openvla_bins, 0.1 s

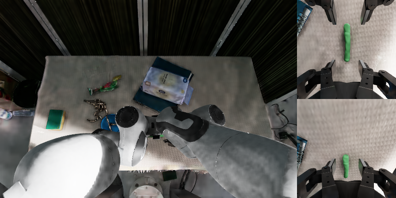R 82 163 829, -40 35 85, 5 93 -36, 46. L -15 165 827, 15 35 93, 5 93 -36, 46. Camera 873, 2 -36 -93

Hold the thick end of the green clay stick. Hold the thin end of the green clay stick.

128 128 128 128 128 128 138 128 128 128 128 128 128 139
